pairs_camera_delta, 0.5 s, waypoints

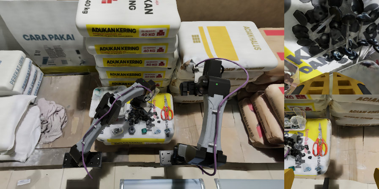R 250 -25 766, -1 1 100, 100 -2 1, 93. L -44 78 1057, -24 50 83, -52 66 -55, 0. Camera 1036, 2 -48 -88

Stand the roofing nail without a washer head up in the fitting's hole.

R: position x=+0 y=+0 z=+0 rotation rx=+0.0 ry=-0.1 rz=-0.1 | L: position x=+3 y=+2 z=+10 rotation rx=+0.0 ry=+0.9 rz=-0.4
